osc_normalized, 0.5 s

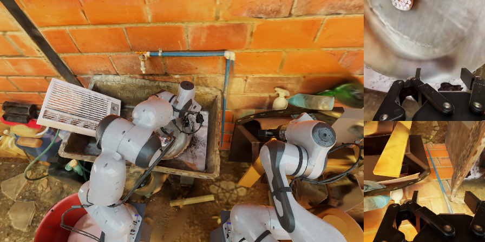R 349 -363 406, 48 0 -87, 1 100 1, 89. L 561 34 128, 5 2 -100, 96 28 5, 79. Camera -109 21 1187, 53 2 -85, 7 -100 2

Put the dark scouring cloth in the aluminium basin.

[0.000, 0.000, 0.000, 0.000, 0.000, 0.000, -1.00, 0.315, -0.305, -0.029, -0.067, -0.033, 0.249, -0.77]
